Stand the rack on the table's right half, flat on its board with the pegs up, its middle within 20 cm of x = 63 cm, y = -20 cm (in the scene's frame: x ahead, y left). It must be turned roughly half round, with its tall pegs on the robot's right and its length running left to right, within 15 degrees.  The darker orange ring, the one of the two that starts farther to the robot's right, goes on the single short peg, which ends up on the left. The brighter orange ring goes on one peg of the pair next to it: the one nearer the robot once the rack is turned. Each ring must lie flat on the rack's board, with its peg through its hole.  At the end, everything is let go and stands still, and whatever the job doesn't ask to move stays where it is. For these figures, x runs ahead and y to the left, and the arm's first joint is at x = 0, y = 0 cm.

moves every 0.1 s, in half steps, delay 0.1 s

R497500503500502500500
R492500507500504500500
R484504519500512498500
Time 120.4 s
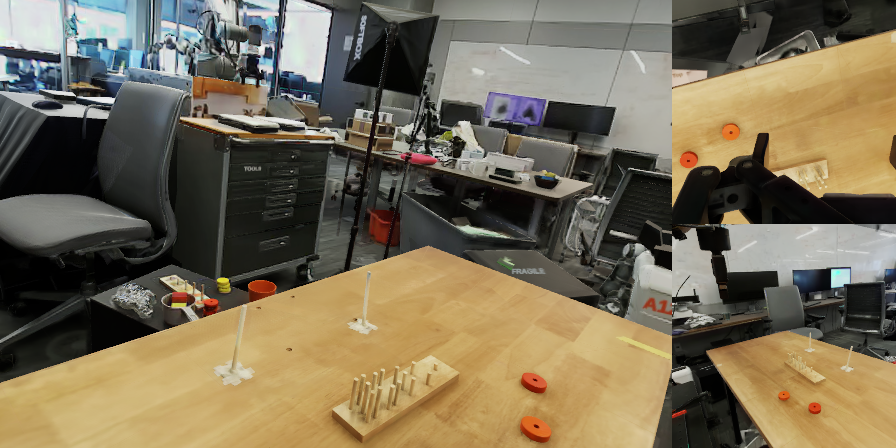C517 R579516325485598489419481445083e691422275

R473508531502520498500
R459520546503530497500
R448530558503536495500
R443546563504544493500
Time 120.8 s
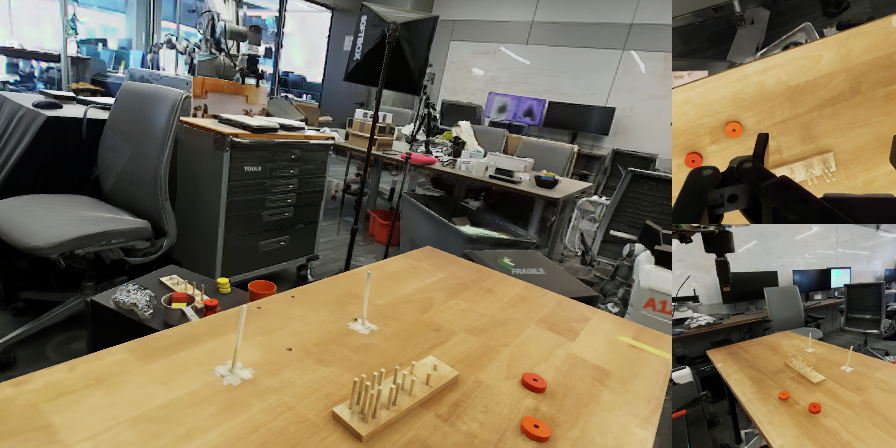C517 R576518328484598491414481453083e687421277

R440556567502546490500
R449550554502538492500
R450556550502536492500
R452560551502538492500
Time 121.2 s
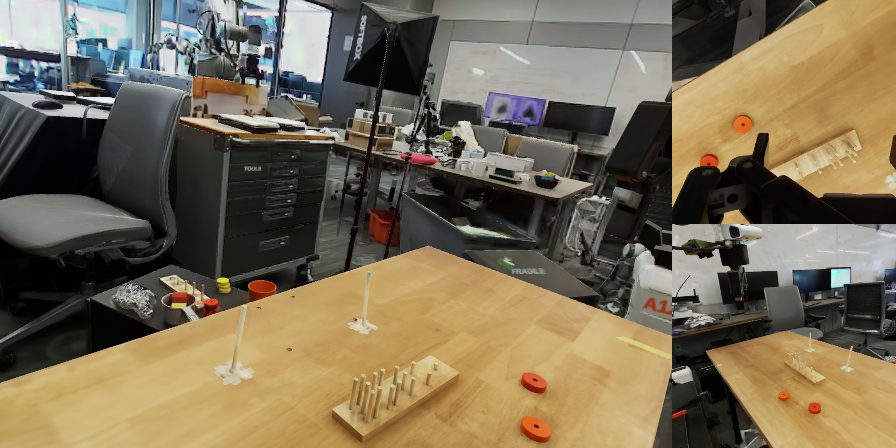C517 R570526335485599495406484471083e675417282

R454562549502538492500
R452570549501538494500
R452574551499538494500
R450580550499538494500
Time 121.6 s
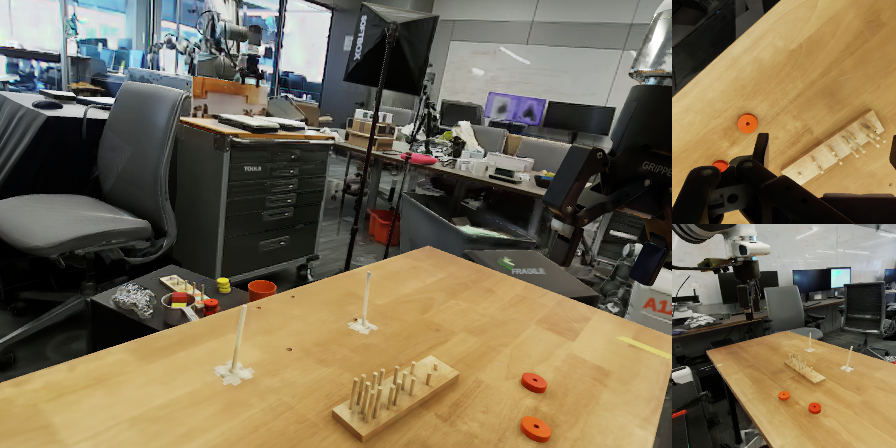C517 R565536341487599498401487489083e664416290

R458560540499528496500
R457562538499530496500
R456566542499532496500
R453572545501536496500
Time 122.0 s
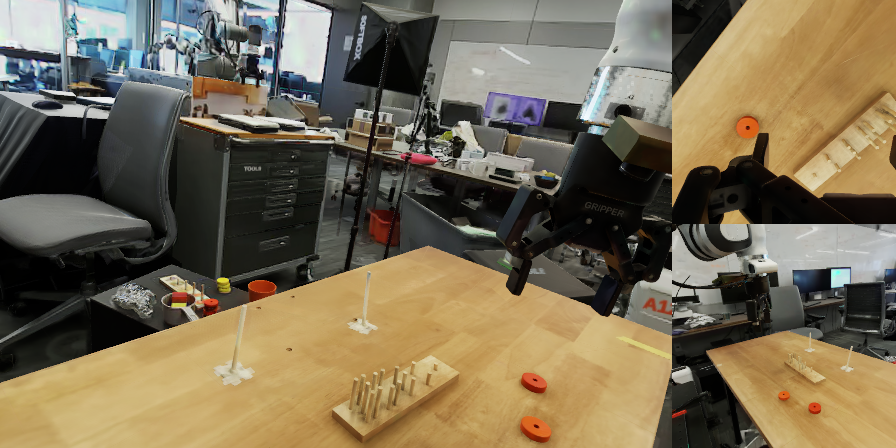C517 R560546346490600500401490505083e654416300

R459558536498528498500
R457562538498530498500
R454564543499534496500
R451566547499536496500
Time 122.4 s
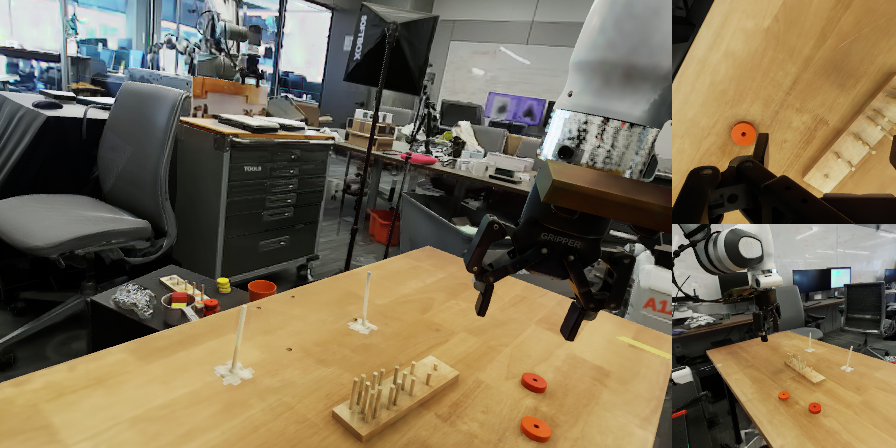C517 R556556351492600501402492519083e645419311

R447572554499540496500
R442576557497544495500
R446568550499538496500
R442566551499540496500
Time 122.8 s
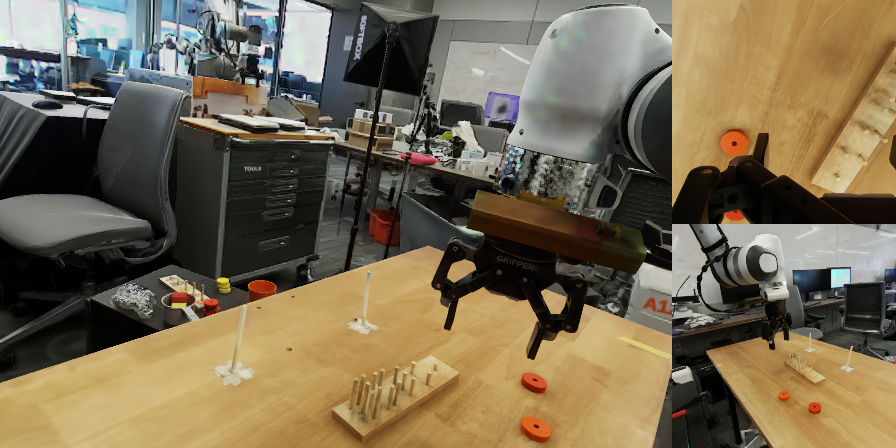C517 R551565357495600501408495538083e637425321

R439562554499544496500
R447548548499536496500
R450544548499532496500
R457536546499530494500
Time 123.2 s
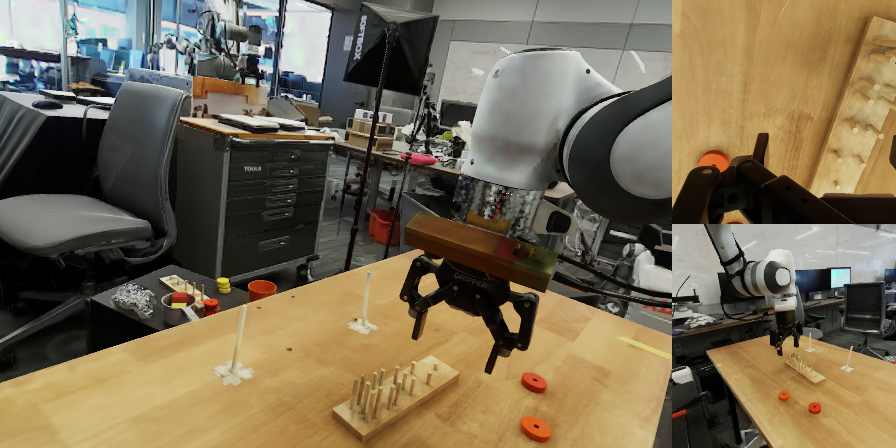C517 R544574363496600500417497555083e628432329

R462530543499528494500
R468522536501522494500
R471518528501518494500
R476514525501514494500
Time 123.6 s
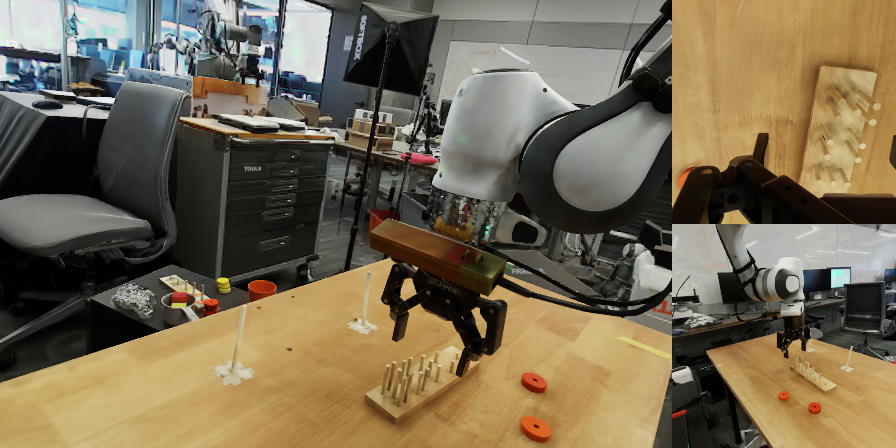C517 R540579369497600500424498565083e623437333

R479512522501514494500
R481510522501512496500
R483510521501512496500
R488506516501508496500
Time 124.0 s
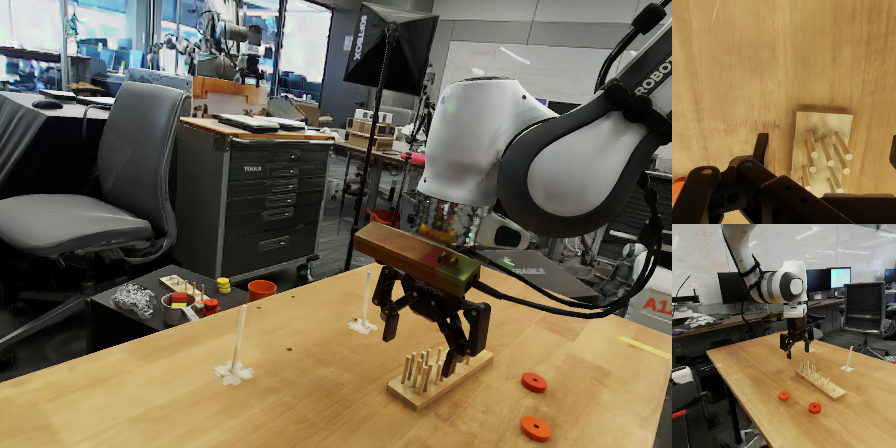C517 R537581371498600500428499569083e621440334

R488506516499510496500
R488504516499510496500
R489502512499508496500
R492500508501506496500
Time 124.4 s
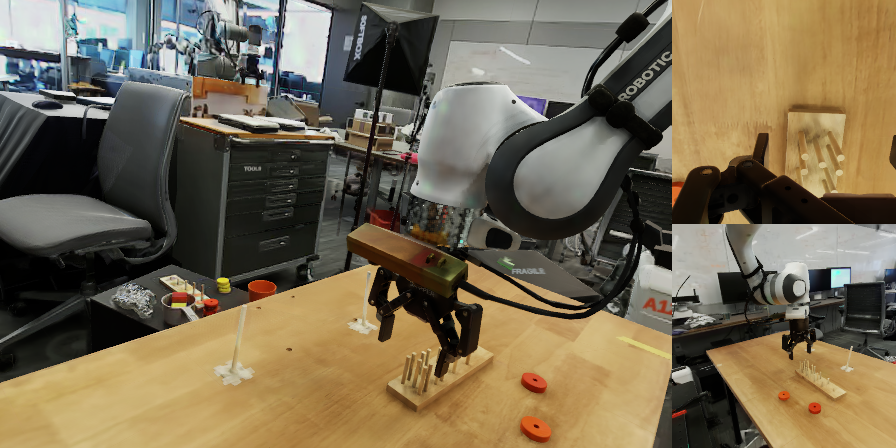C517 R536582373499600499430499571083e620442335

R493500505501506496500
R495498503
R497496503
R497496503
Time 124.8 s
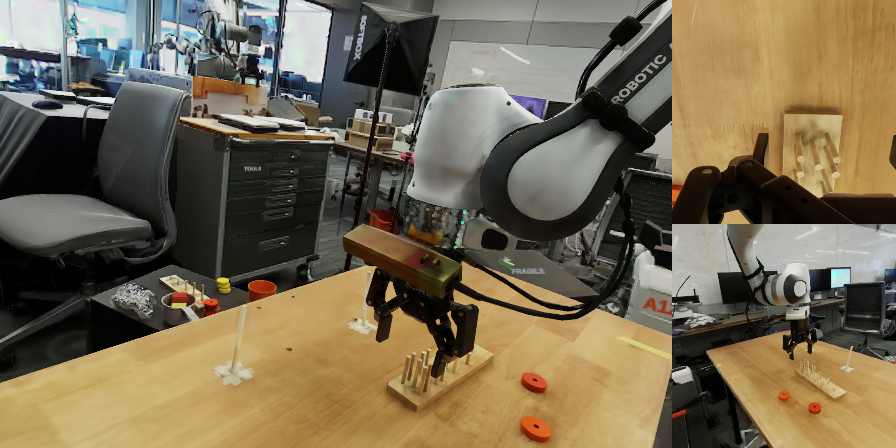C517 R535583373499600500431500572083e619442335

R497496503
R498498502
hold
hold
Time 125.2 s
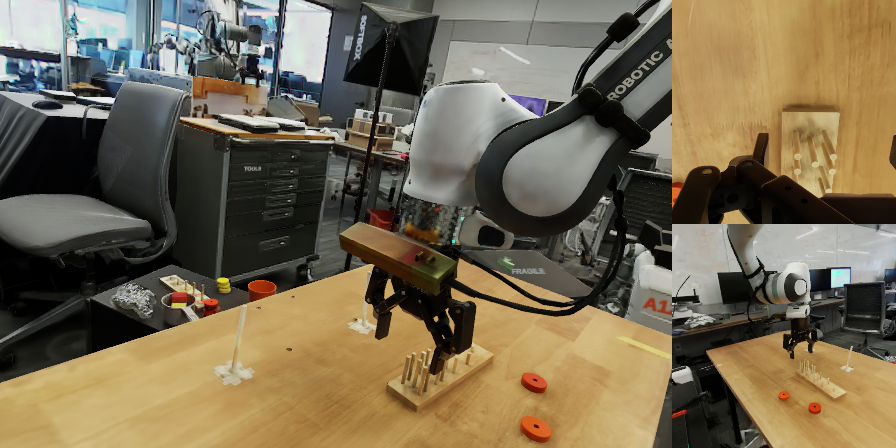C517 R535582374500600500432500573083e618443335

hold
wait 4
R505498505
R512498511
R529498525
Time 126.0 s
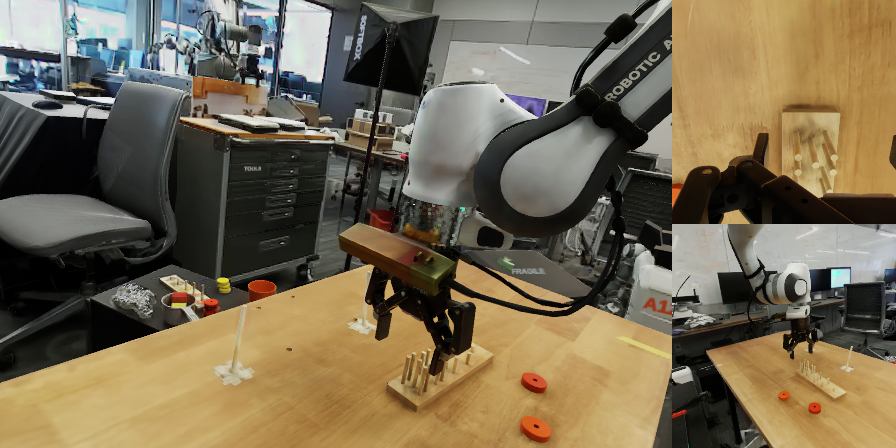C517 R535582374501600500432500574083e618443335

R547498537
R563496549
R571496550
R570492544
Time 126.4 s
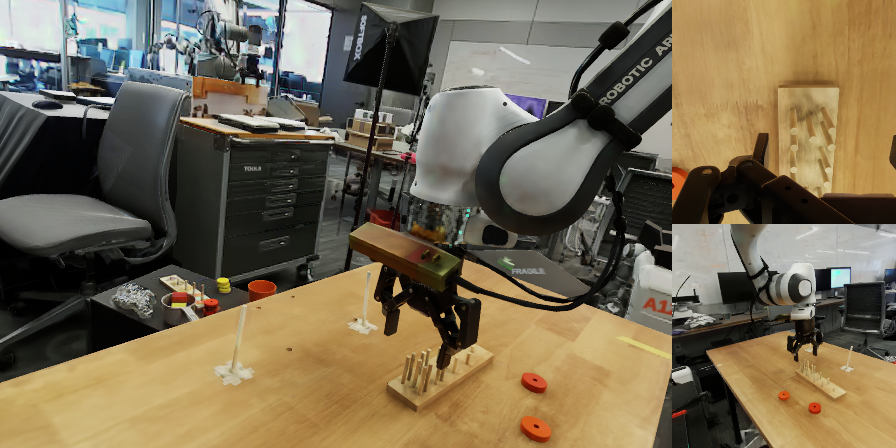C517 R540583380502600500433501574083e619443336

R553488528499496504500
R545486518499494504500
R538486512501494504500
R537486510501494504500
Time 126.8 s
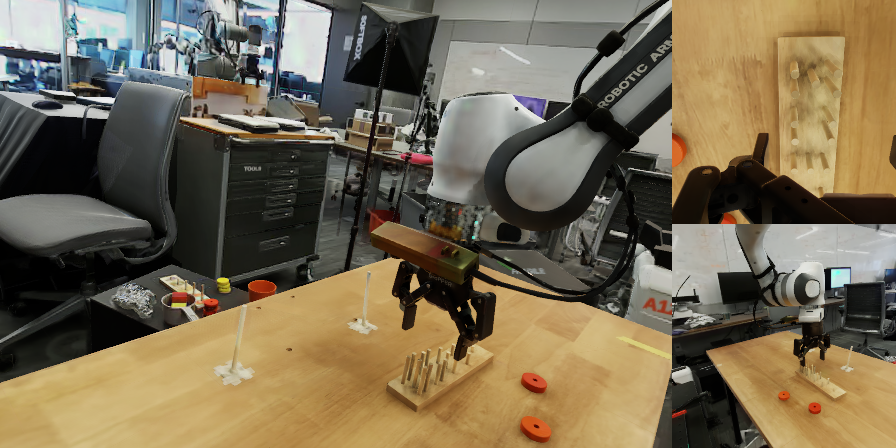C517 R547584386502600499433502574083e622442339

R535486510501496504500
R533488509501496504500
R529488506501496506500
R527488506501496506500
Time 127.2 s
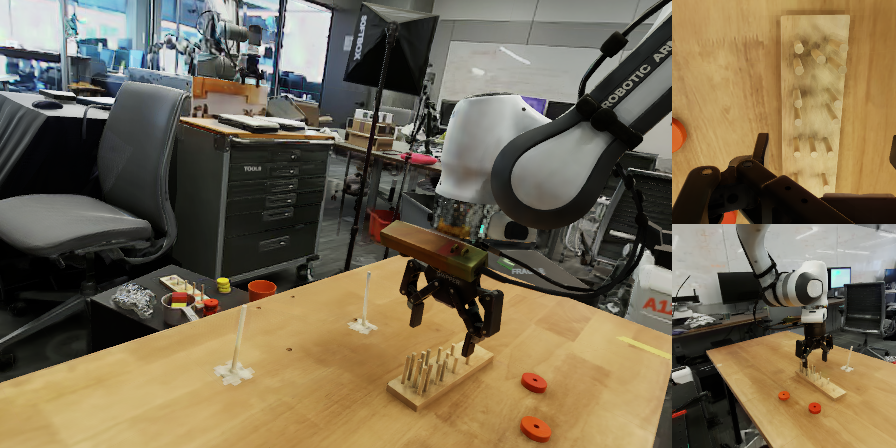C517 R550584388502600499433502574083e623441339

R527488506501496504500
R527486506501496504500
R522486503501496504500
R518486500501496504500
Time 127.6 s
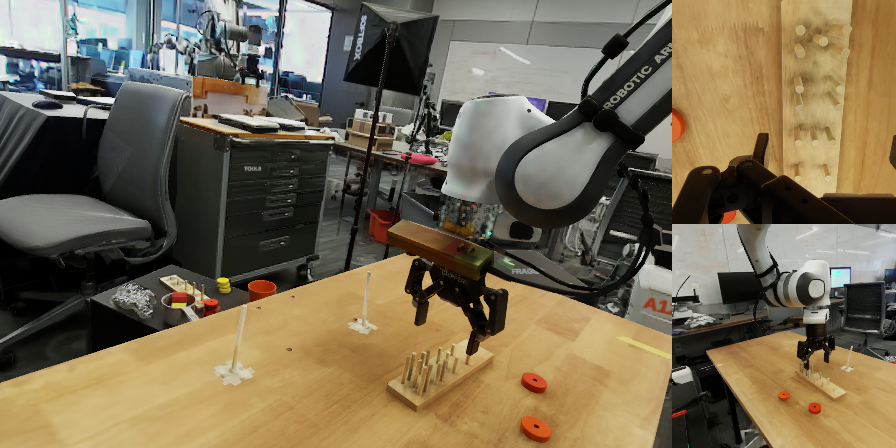C517 R552584390502600499433502574083e624441340

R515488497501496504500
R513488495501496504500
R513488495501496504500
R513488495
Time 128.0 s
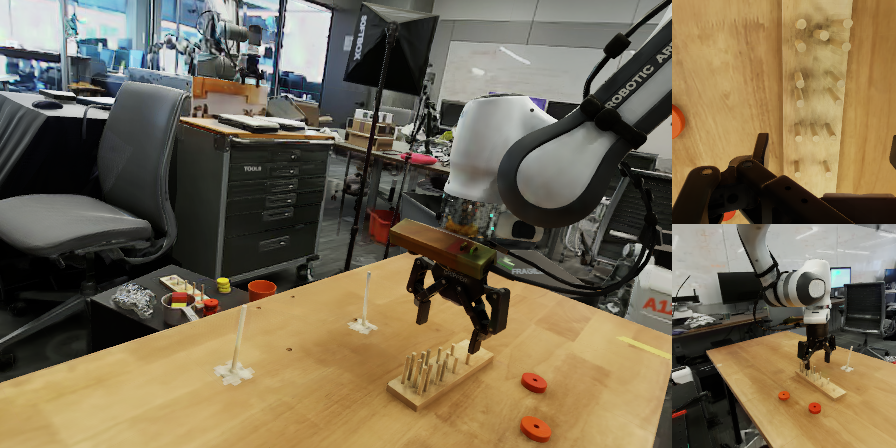C517 R553583390501600499433501574083e625440340

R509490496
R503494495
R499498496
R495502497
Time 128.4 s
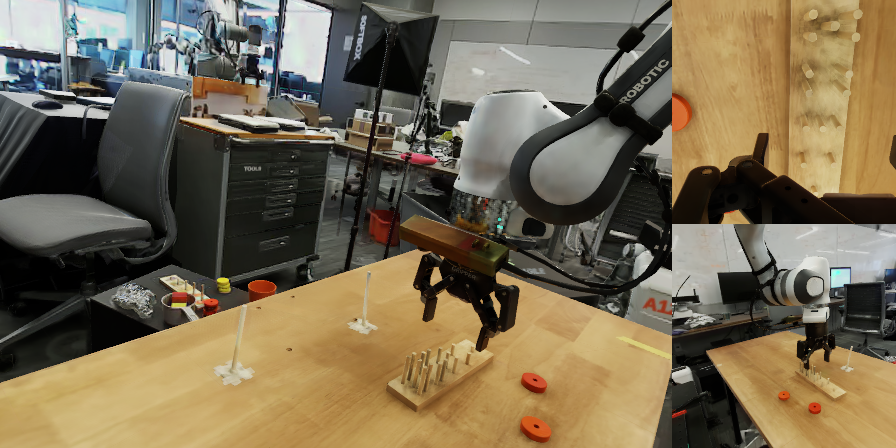C517 R555582390500600500432500573083e627439339

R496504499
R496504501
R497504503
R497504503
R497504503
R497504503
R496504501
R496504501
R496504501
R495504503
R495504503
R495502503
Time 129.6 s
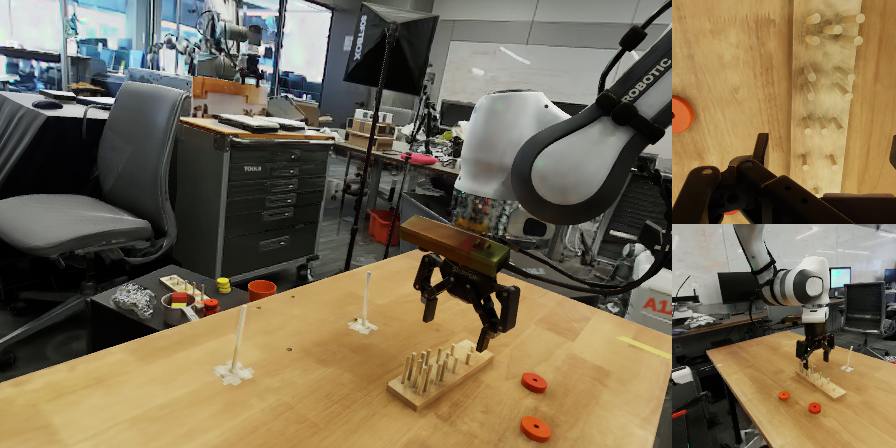C517 R555582389500600500432500573083e627439339

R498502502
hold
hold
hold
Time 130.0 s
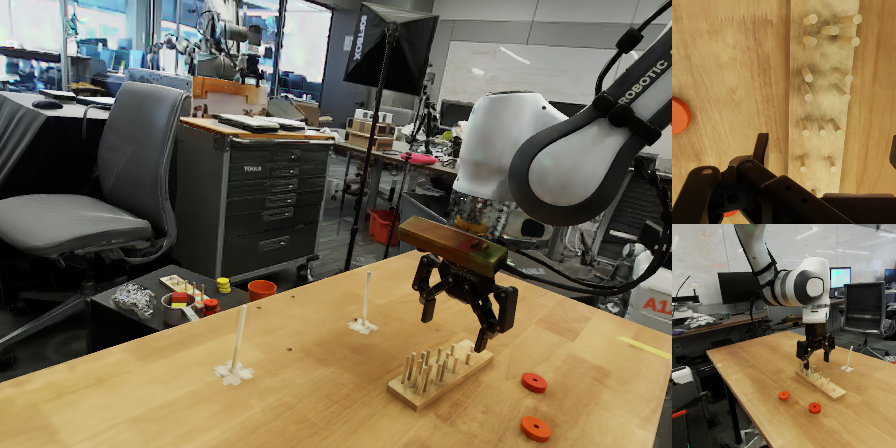C517 R554582389500600500432500573083e627439339

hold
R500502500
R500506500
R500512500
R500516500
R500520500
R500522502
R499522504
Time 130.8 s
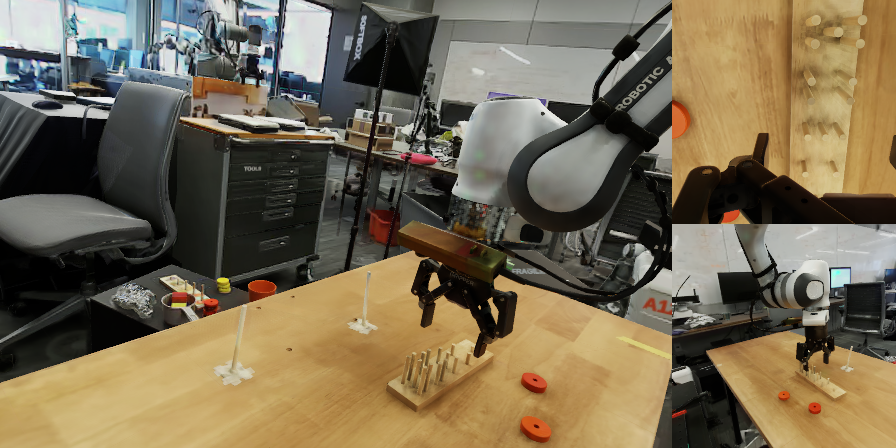C517 R554584389500600499432501573083e626440340

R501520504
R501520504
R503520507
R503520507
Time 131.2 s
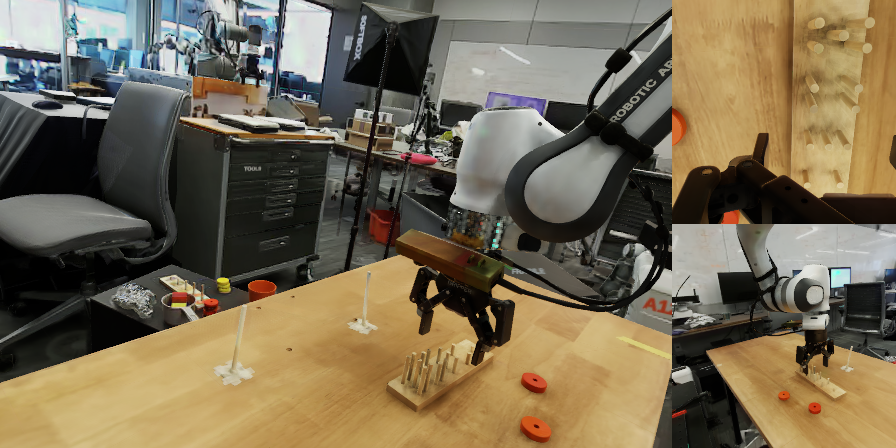C517 R554587389500600498432501573083e625442341

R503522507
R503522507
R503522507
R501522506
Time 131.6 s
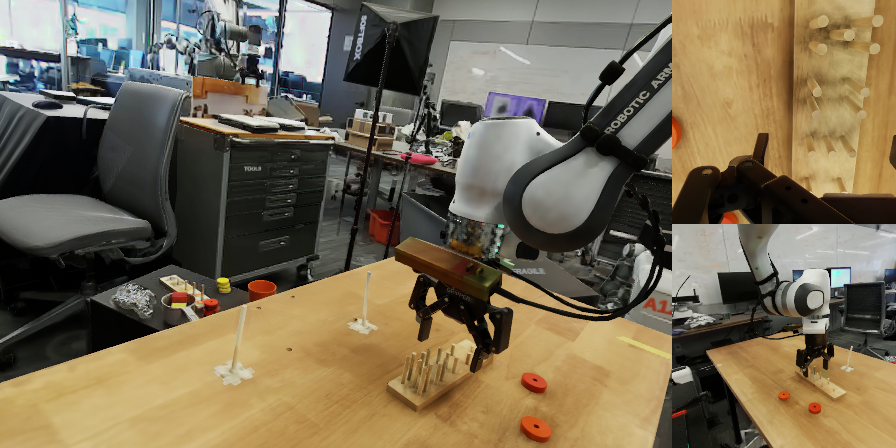C517 R554590388499600498432501574083e624443342

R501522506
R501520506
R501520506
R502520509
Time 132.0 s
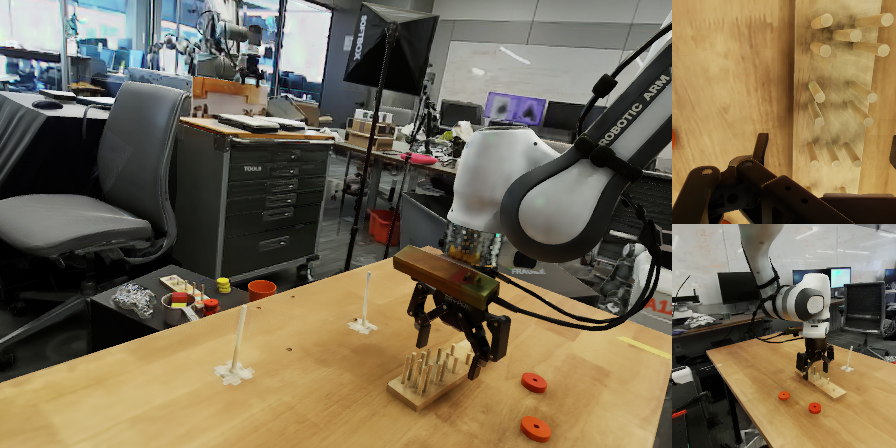C517 R554593388499600498432501574083e623445343

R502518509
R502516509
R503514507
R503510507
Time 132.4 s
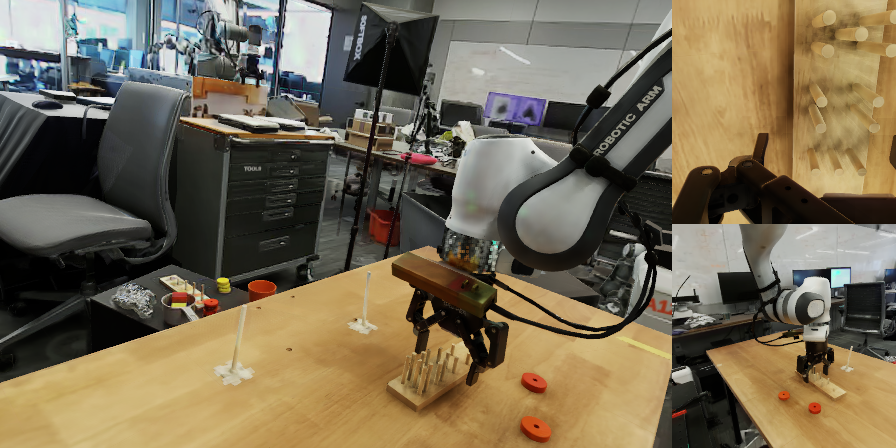C517 R554596389499600498433501574083e622447344

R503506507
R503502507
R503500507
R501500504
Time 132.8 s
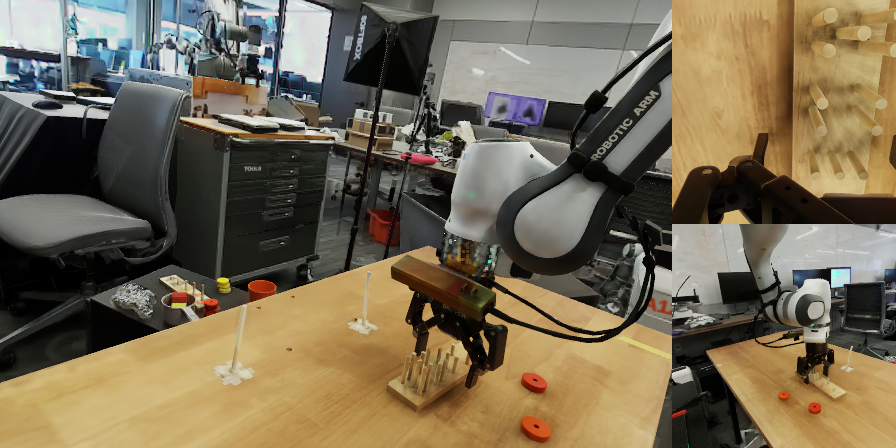C517 R554597389499600498433501574083e621447344

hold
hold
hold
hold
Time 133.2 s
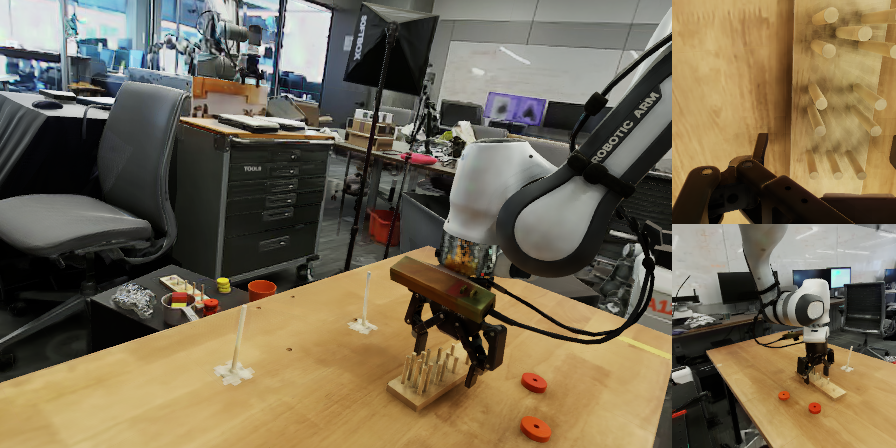C517 R554597389500600499432500573083e621447344

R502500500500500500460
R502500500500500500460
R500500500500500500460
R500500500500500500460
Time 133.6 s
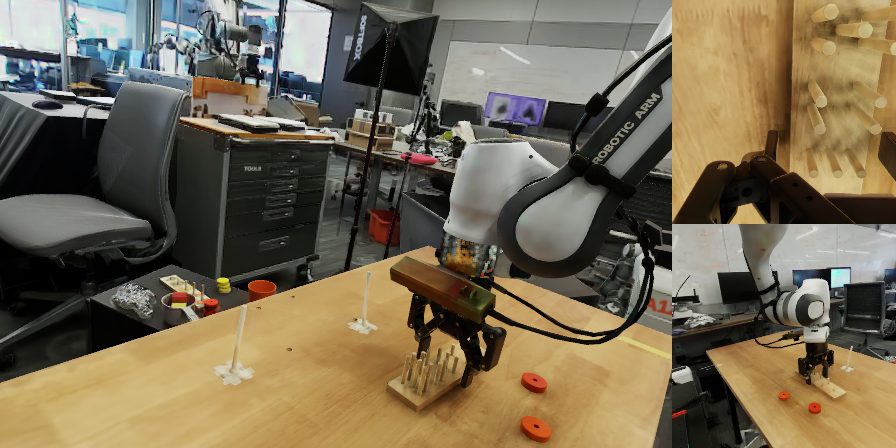C517 R554597389500600500432500573066e621447344

R500500500500500500460
R500500500500500500460
R500500500500500500460
R500500500500500500460
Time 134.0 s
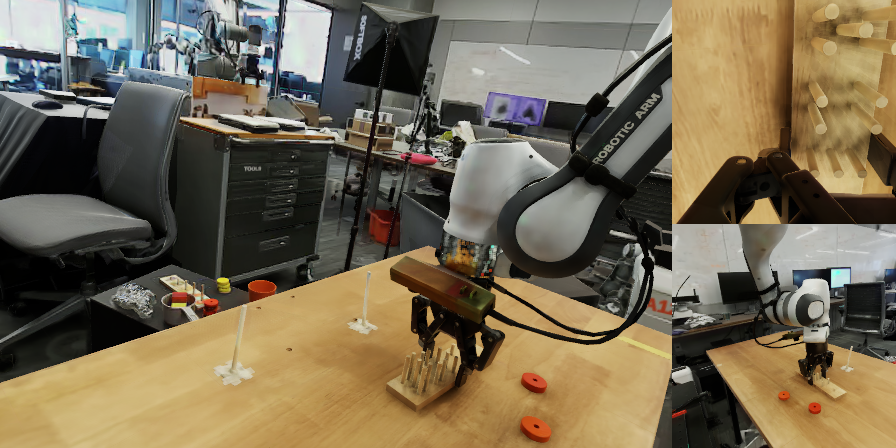C517 R554597389500600500432500573054e621447344

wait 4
R500484500
R500468500
R503450503500486500490
R509434504498472500490
R520440511498458500490
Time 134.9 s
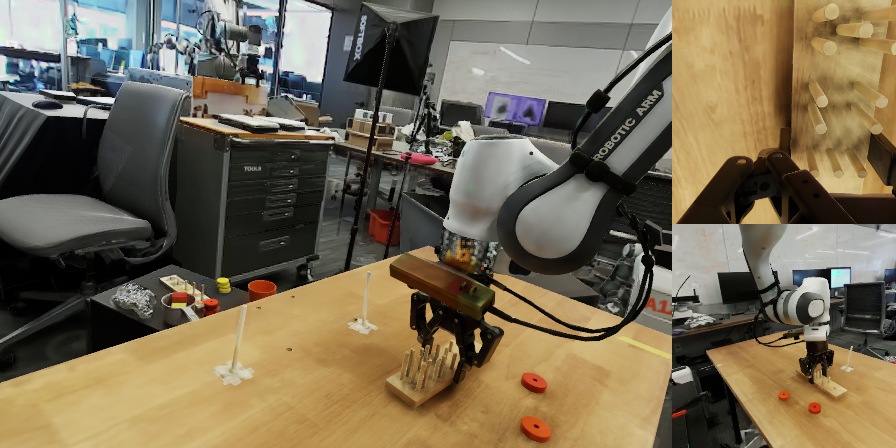C517 R554595390500600501430499571054e621447343

R531452515497448497490
R544468522497442497490
R552480524497440497490
R554486524497440497490
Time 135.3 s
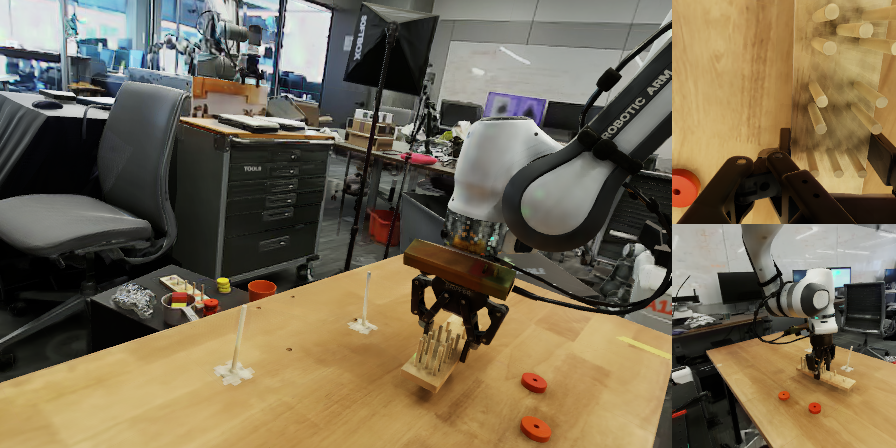C517 R556590395500600502415499553054e625444344

R554486524497438497490
R550484525496438499490
R548484525496438499490
R547484527496438499490
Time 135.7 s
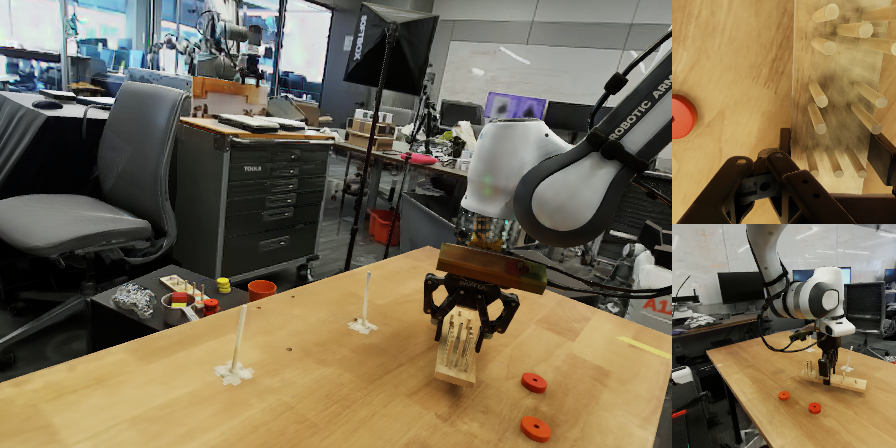C517 R561590400500600502405499530054e629444347

R547486527497438497490
R547488527497438497490
R547490527495438497490
R545490528494438499490
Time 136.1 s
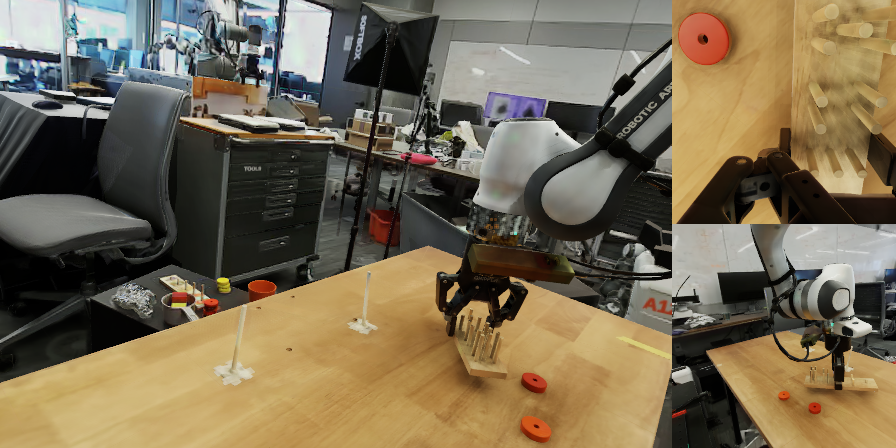C517 R568589407500600502400500497054e634444351

R545492530496438499490
R542492534496438499490
R540494533496438499490
R537496535496438499490
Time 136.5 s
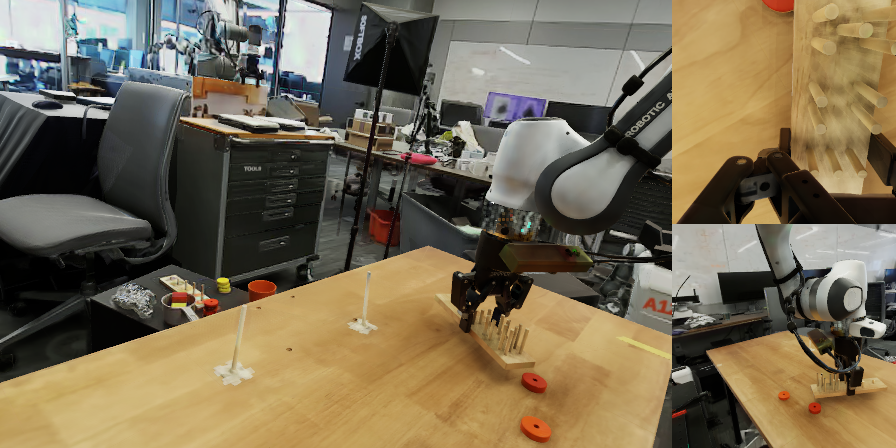C517 R575588412500600502405501468054e640444354

R535496536496438499490
R535496538496438499490
R534496540496438499490
R534496540496438499490
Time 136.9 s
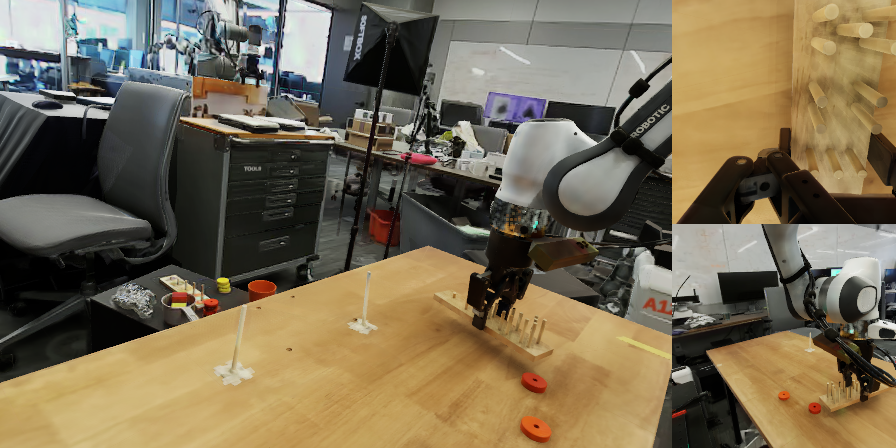C517 R581588418500600502419501442054e644445357

R536496541496436499490
R534496540496436499490
R534496540496438499490
R534496540496438499490
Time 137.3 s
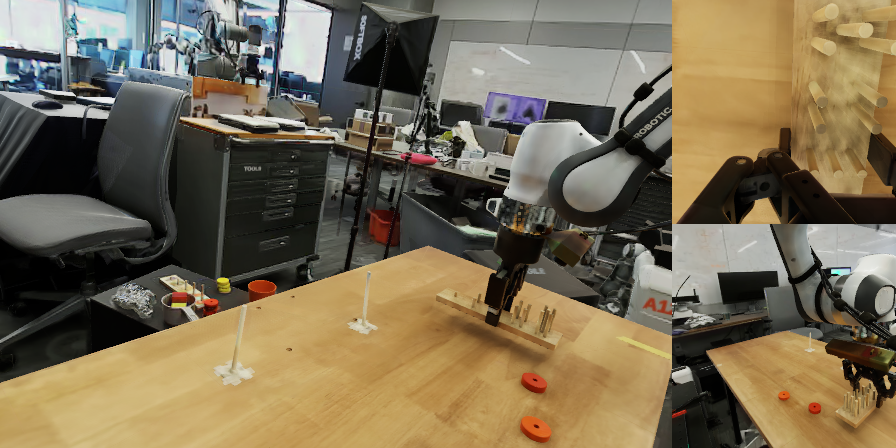C517 R587588424501600502439502420054e649446360

R534496542496438499490
R534496542496438501490
R532496542496438501490
R530496539496438501490
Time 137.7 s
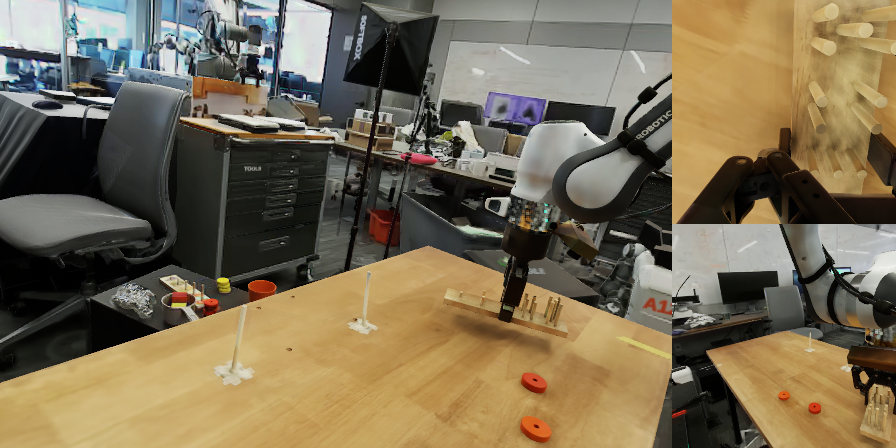C517 R594588430501600502465502406054e654448362

R527496537496440501490
R517496526496454501490
R510494521498454502490
R507494516498450502490
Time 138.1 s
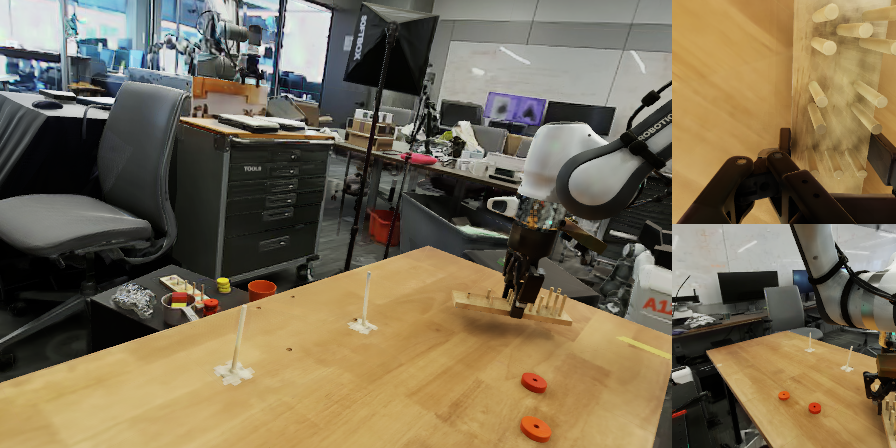C517 R598589436501600501490501400054e658451364

R504494511498460502490
R503494507496456501490
R501492504496450499490
R499492504496444499490
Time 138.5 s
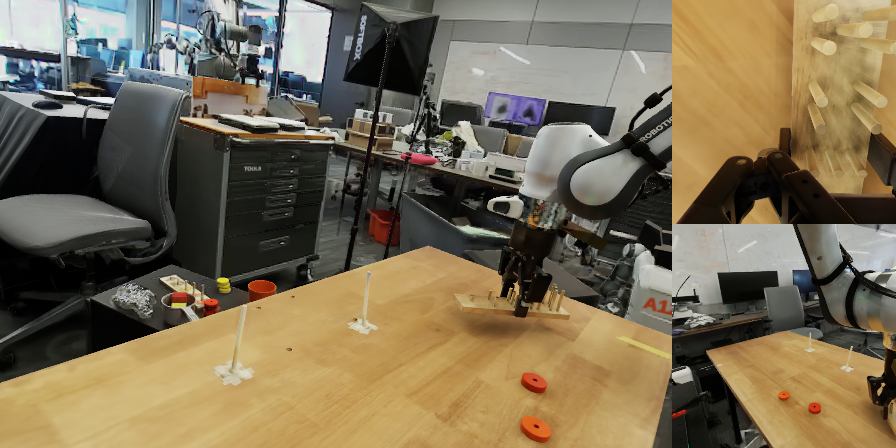C517 R600589437501600501511501401054e660452365

R497492503498440502490
R498494502498440502490
R498496502498438502490
R498502502496442501490
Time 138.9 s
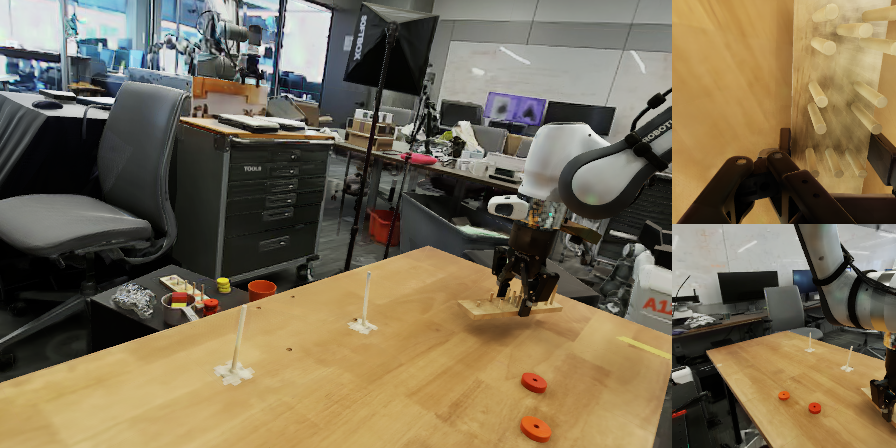C517 R600589437501600502534501406054e662452366

R498508502496448501490
R498510502496454501490
R498510502498458502490
R496506501498460502490
